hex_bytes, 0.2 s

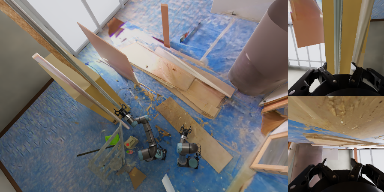R 197 2372 436, 34 19 92, -94 1 34, 88. L -627 1719 567, -69 -18 70, -72 0 -70, 88. Camera 2595, -16 92 36, 98 17 0

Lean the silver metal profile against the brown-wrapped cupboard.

done
